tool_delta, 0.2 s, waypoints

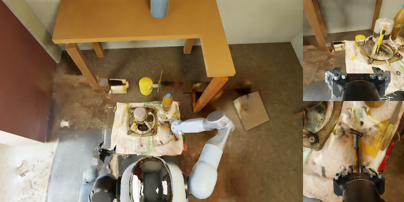R 171 1486 329, -2 100 5, 90 0 44, 24. L -338 1359 226, 20 59 78, 97 -1 -23, 102. Camera 1503, -1 92 39, 100 1 0

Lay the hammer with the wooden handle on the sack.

R500500499500500500522 L520521517495502504489
